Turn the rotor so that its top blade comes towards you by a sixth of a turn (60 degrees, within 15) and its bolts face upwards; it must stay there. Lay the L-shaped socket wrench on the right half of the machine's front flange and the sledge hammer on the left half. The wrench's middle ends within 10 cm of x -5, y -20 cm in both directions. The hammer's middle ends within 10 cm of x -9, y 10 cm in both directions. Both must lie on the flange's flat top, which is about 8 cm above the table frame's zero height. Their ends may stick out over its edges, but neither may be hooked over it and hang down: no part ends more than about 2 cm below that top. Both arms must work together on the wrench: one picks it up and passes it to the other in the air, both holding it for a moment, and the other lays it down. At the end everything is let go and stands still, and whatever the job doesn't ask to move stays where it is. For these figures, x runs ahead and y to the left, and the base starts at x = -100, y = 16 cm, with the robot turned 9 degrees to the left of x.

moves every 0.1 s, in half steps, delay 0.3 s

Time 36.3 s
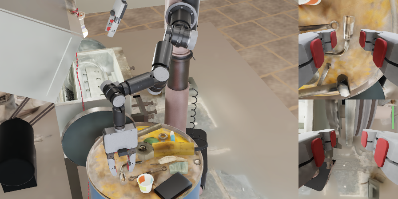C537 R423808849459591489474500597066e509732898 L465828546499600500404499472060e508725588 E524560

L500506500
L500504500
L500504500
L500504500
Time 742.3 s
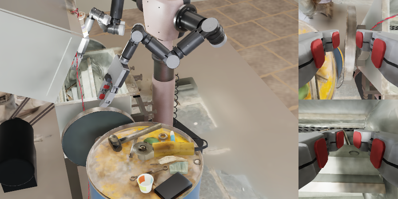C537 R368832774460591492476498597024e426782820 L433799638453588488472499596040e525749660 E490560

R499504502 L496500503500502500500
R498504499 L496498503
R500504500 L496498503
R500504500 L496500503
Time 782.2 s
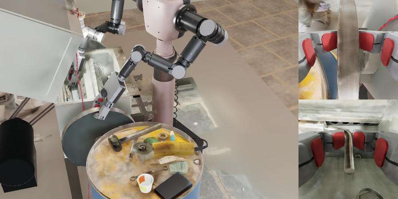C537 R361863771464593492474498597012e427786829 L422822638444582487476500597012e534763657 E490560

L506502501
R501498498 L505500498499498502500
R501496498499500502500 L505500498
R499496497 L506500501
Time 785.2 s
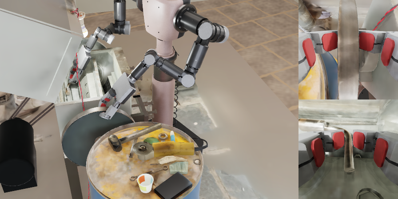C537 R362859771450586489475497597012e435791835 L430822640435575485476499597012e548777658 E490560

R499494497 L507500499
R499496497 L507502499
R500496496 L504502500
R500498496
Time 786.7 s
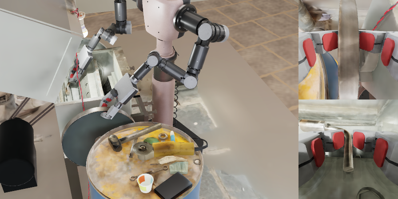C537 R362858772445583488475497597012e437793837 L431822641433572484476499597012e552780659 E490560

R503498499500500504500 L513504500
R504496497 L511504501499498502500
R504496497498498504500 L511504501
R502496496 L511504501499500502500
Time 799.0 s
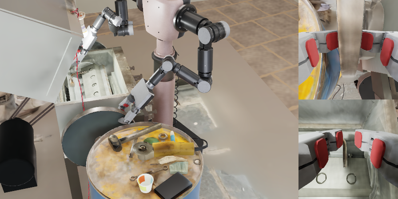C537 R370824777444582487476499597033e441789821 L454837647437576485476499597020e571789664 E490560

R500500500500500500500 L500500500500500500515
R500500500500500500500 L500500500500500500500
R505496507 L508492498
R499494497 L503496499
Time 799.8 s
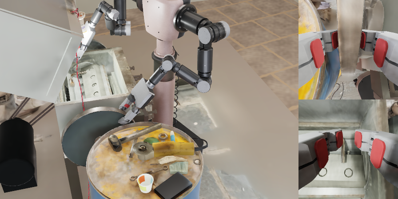C537 R371819779449585488476500597033e437784815 L455836647438577485476499597035e570789664 E490560

R503492504500500496500 L503498499500500500509
R504484509499500493500 L504496500500500500509
R504480509499500493500 L504494500500500500511
R503482511500500491500 L506494501500500500512
R503480511500502491500 L506492501500500500508
R504480509499502493500 L506492501500500500509
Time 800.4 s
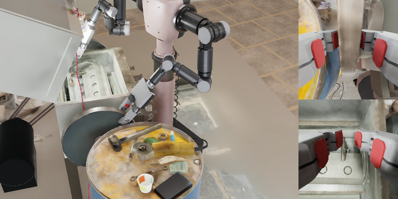C537 R372817781452587488476500597033e435782813 L456836647438577485476499597044e570789664 E490560

R502480508499500493500 L512486502
R503480511499500490500 L516480504
R502484508499500493500 L512476502
R502488505500502496500 L508474502
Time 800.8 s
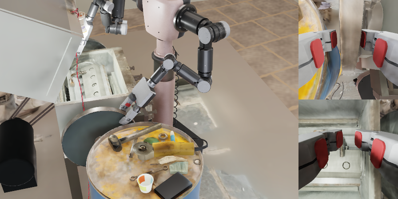C537 R373814783457590488477502597033e431778810 L457835647438577485475499597057e571789664 E490560

R502488505500500496500 L508472502
R501490503 L505478503
R503492504500500496500 L505480503
R503490506499502493500 L508476502
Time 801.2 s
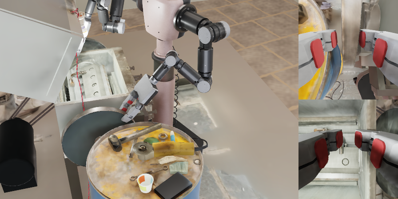C537 R374811785463592488477503597033e427773807 L460830647438577485475499597057e570788663 E490560

R502486508 L510470503
R502490505499500497500 L508478502e508474518
R501494503 L511478501500500496500e493474508
L513476500502500492500
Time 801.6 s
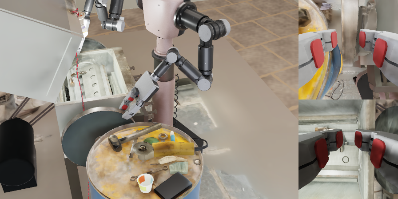C537 R374809786466593488477504597033e427769808 L461825648438577485475499597057e570784663 E490560

L512470500502500492500
L509472500501500494500e430504553
L508472502503500495500e442494532
L510472503504500493500
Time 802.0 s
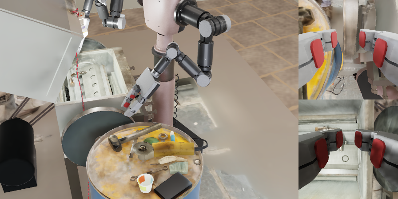C537 R374808786467594488477505597033e428766810 L465821648442580486475499597057e567779665 E490560

L510472499502502492500
L508472498501502494500
L510472499501500494500
L511472501502500492500e452474504
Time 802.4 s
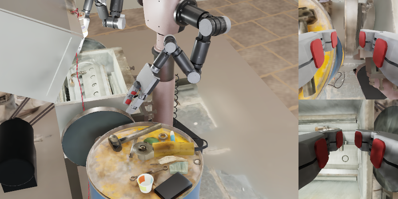C537 R374808786467594488477505597033e428766810 L467815648447584487476499597057e555778670 E490560

L510472499500500491500e451472507
L509472500502500492500
L513480493502496492500
L513486484501492494500
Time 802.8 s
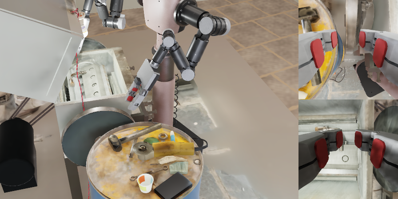C537 R374808786467594488477505597033e428766810 L470810648452587488476499597057e548773669 E490560

L514490483503494495500
L512492486503494495500e477484505
L511492488501494494500e476484510
L509492491503494495500
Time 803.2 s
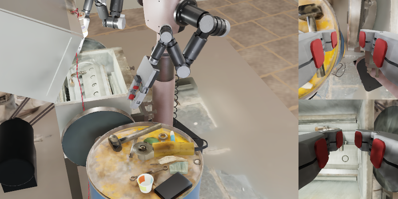C537 R374808786467594488477505597033e428766810 L473806646458590488472499596057e541767668 E490560

L510492490502496496500
L510492490500496496500
L508494490500496496500
L507494492502496496500
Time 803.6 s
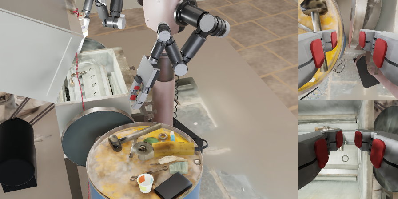C537 R374808786467594488477505597033e428766810 L475805644462592488468499595057e537764668 E490560

L506496494
L505496496501498498500
L506496497e487492507
L506496494501498498500e489492508
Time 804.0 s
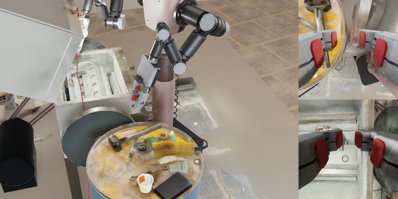C537 R374808786467594488477505597033e428766810 L477804642465593488465499594057e535762667 E490560

L505496496502498496500
L505496496
L502496496501498498500
L502498496
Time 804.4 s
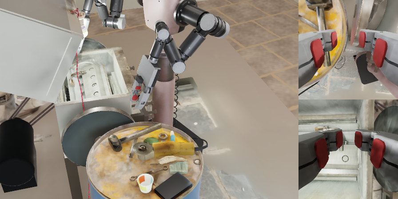C537 R374808786467594488477505597033e428766810 L478803641467594488463499593057e534761668 E490560

L504496497498498499500
L504496497
L502498496501500498500
L504498497
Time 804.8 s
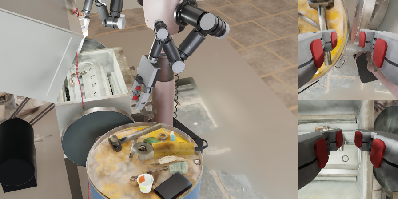C537 R374808786467594488477505597033e428766810 L479803640469594488462499593057e533759667 E490560

L504498497501498498500
L504498497
L504496497
L502496496501498498500
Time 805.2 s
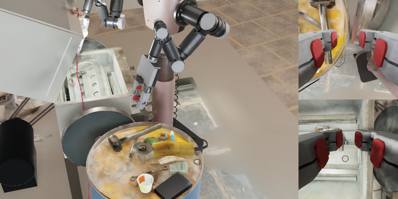C537 R374808786467594488477505597033e428766810 L480803639470595488461499592057e533758667 E490560

L502498496
L504498497
hold
hold
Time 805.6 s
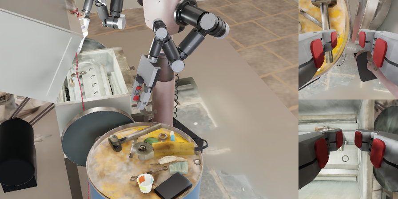C537 R374808786467594488477505597033e428766810 L480802639471595488460499592057e532758666 E490560

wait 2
L508496490
L516492484500498500500
L518490480
L516492479
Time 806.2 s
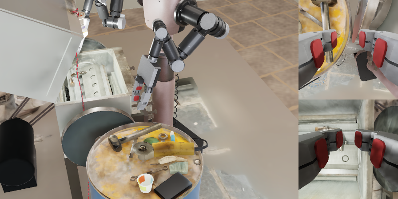C537 R374808786467594488477505597033e428766810 L481802638472595488460499592057e532757666 E490560

L515492481
L517492482501498498500
L517492482
L518492480
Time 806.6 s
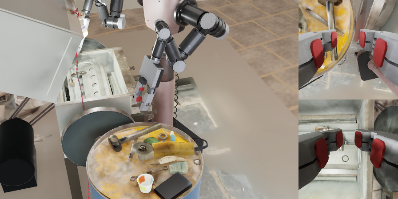C537 R374808786467594488477505597033e428766810 L485801634472595488459499591057e534756663 E490560

L519492478
L517492482500498500500
L516492484
L517492482
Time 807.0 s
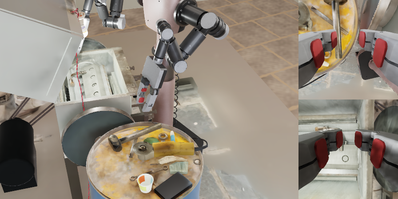C537 R374808786467594488477505597033e428766810 L488799631472595488458499591057e534755661 E490560

L518492480500498500500
L518490480
L517492482
L517492482
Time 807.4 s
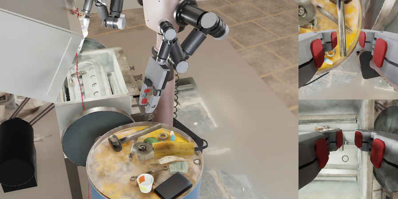C537 R374808786467594488477505597033e428766810 L492798627473596488458499591057e536754658 E490560

L517492482500498500500
L518492480
L518492480
L517492482500498500500
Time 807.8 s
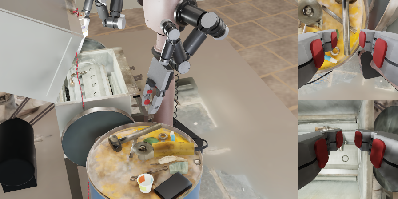C537 R374808786467594488477505597033e428766810 L495796623472595488457499590057e538752655 E490560

L517492482
L515492481
L514492483498498499500
L514492487
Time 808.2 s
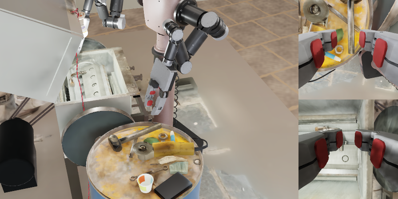C537 R374808786467594488477505597033e428766810 L500795618473595488455499590057e540751652 E490560

L511494488
L511496488
L509496491
L508496490
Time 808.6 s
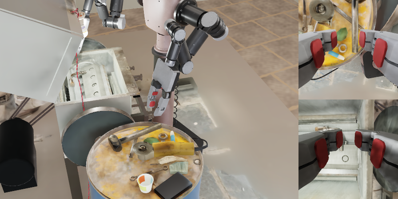C537 R374808786467594488477505597033e428766810 L502794615473595487455500589057e541750650 E490560

L508496490501498498500
L508496490
L507494492
L506496494
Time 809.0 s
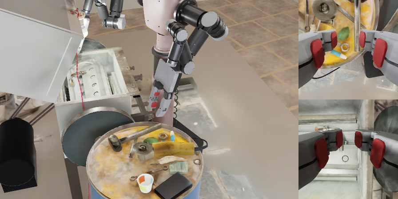C537 R374808786467594488477505597033e428766810 L505793613474596487454500589057e542749648 E490560

L506496494
L506496494
L505498496
L505498496
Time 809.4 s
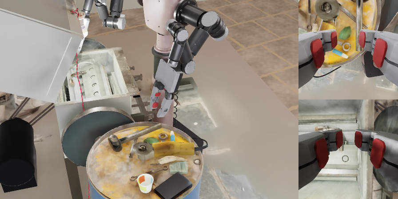C537 R374808786467594488477505597033e428766810 L506792611474596487454500589057e543748647 E490560

L505498496
L502498496
L502498496
L504496497e512498491
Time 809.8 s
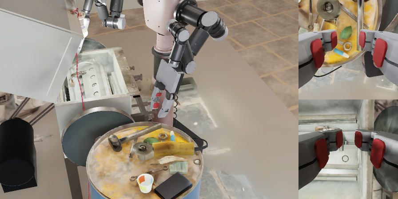C537 R374808786467594488477505597033e428766810 L507792610474596487454500589057e544747646 E490560

L504496497e513498489
L505498496
L503498495
L502498496
